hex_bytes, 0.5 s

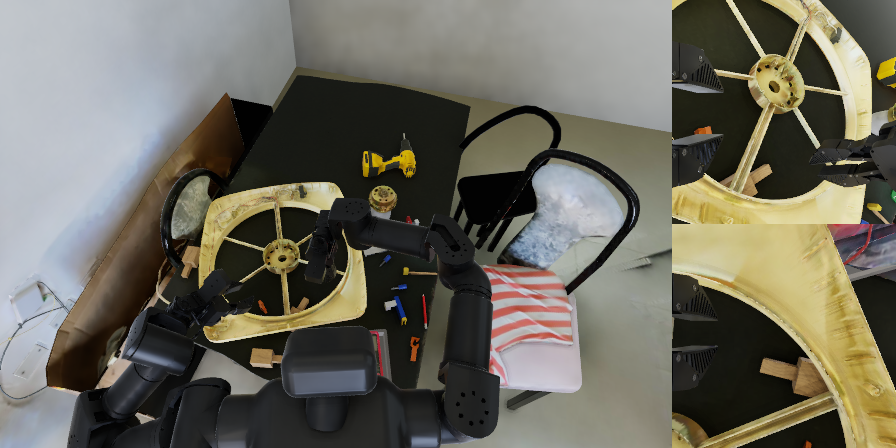R -62 1084 552, -3 100 -5, -97 -2 24, 25. L -277 999 458, 33 75 57, 65 25 -71, 41. Camera 1185, -1 82 57, 100 2 0

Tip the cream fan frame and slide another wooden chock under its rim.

5515D073780D6B25D1C3081AA0B7C26DF60EA12A0F
